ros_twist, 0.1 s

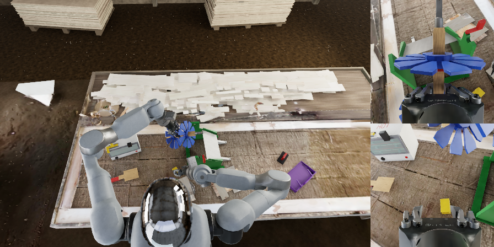R 368 -26 163, 42 42 -81, 43 -87 -23, 61. L 551 -48 262, -3 -47 -88, -96 25 -10, 22. Camera -109 -34 1412, 54 -3 -84, -4 -100 2

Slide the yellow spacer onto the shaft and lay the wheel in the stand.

right_twist: {linear: {x: 0.014, y: 0.007, z: -0.157}, angular: {x: -0.37, y: -0.08, z: 0.04}}
right_gripper: {position: 0.061}
left_twist: {linear: {x: 0.003, y: 0.002, z: -0.002}, angular: {x: 0.00, y: 0.00, z: 0.00}}
left_gripper: {position: 0.000}
